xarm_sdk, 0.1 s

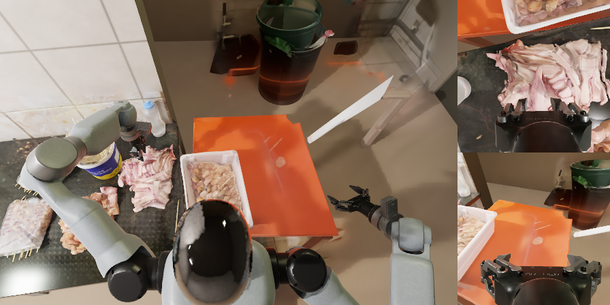R 298 -459 237, 74 33 -59, 38 -92 -3, 102. L 532 350 137, 0 0 -100, -100 8 0, 44. Camera -91 -23 1201, 51 -1 -86, -3 -100 0
right.set_servo_cartesian([298.0, -458.7, 237.1, -177.0, -53.5, 20.1])
right.set_gripper_position(850)
left.set_servo_cartesian([532.5, 350.0, 136.9, 179.9, 0.1, -94.8])
left.set_gripper_position(368)

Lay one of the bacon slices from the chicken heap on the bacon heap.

left.set_servo_cartesian([532.7, 350.0, 142.7, 180.0, 0.1, -94.8])
left.set_gripper_position(371)
